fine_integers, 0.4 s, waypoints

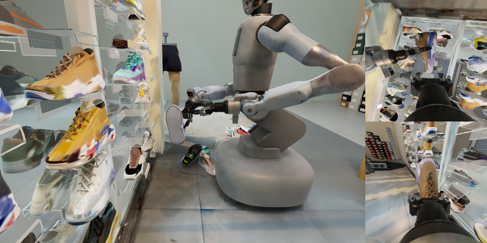R 435 151 484, 41 77 -48, 88 -47 0, 78. L 369 196 599, 97 -20 -10, 17 95 -24, 74. Camera 391 1147 831, 1 -95 -30, -100 -2 0
43466,15079,48364,-19980,-11968,-11747,7786,36884,19646,59906,-347,16796,-3385,7425

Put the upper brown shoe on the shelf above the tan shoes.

43777,15679,49087,-19832,-12138,-11930,3713,36601,19739,59343,584,16782,-2565,7330
